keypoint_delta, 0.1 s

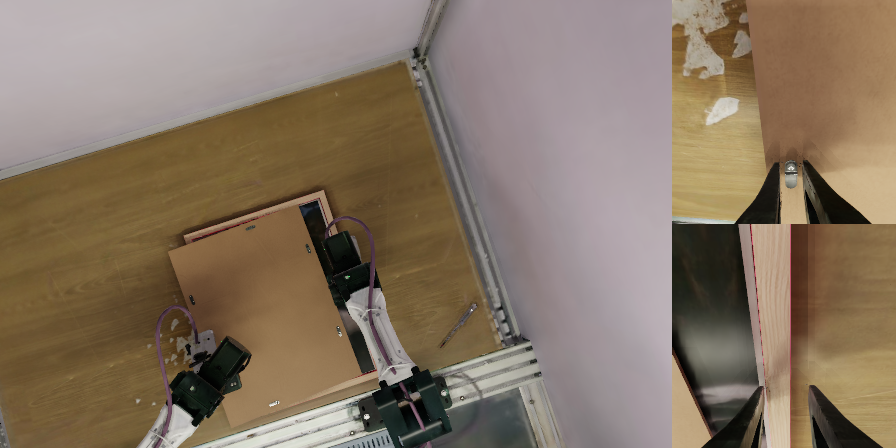R 40 1199 -34, 2 100 -3, 96 -1 29, 19. L -251 1174 -228, -7 100 -5, 94 8 34, 6. Camera 1233, 0 100 8, 100 0 0

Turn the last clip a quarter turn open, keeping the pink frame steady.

R498482495476499516505500525 L497506505497499502508500506
